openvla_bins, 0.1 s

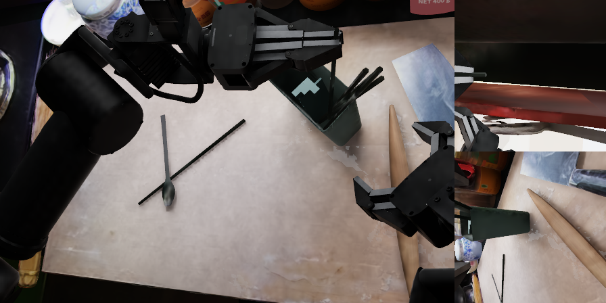R 187 8 548, -21 -36 91, -71 69 11, 81. L 105 -112 504, 96 2 -28, -11 95 -28, 5. Camera 735, -37 -25 -89

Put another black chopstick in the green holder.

128 128 128 128 128 128 196 129 129 131 128 128 128 0
